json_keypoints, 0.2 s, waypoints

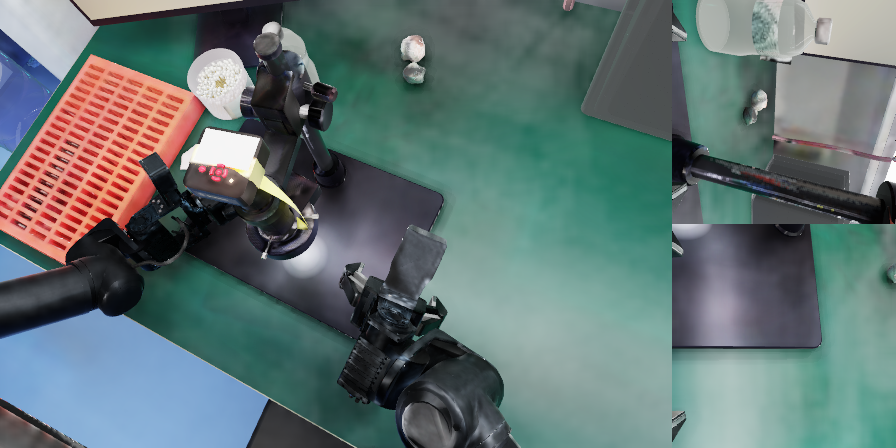R 354 -18 84, 50 18 -84, -3 -97 -22, 103. L 466 258 76, 88 -46 -12, -44 -88 17, 97. Camera 222 -145 850, 22 30 -93, 40 -90 -19
{"right": {"points": [293.3, -39.3, 184.9, 355.3, 42.0, 97.2, 352.2, -77.5, 69.9]}, "left": {"points": [361.2, 314.0, 90.9, 440.6, 206.9, 86.1, 492.2, 309.5, 66.0]}}

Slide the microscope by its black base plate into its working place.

{"right": {"points": [289.9, -48.5, 194.3, 352.0, 31.9, 105.5, 348.4, -88.7, 79.5]}, "left": {"points": [356.5, 325.5, 99.2, 433.4, 214.5, 95.8, 489.1, 322.9, 73.8]}}
